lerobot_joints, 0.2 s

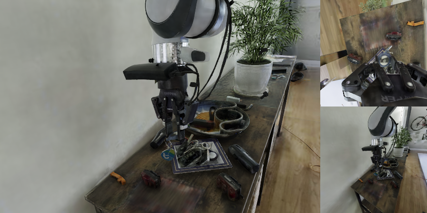R joints 3 31 -3 -103 16 127 91, 619 47 141, -12 20 -97, 97 -18 -16, 36. Camera 379 434 431, 53 -73 -42, -83 -56 -7
{"j1.pos": 3.2, "j2.pos": 30.7, "j3.pos": -2.9, "j4.pos": -103.3, "j5.pos": 15.5, "j6.pos": 126.9, "j7.pos": 91.0, "grip.pos": 41}

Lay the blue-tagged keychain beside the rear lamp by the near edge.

{"j1.pos": 7.8, "j2.pos": 23.5, "j3.pos": -3.2, "j4.pos": -115.0, "j5.pos": 12.6, "j6.pos": 134.1, "j7.pos": 94.7, "grip.pos": 0}
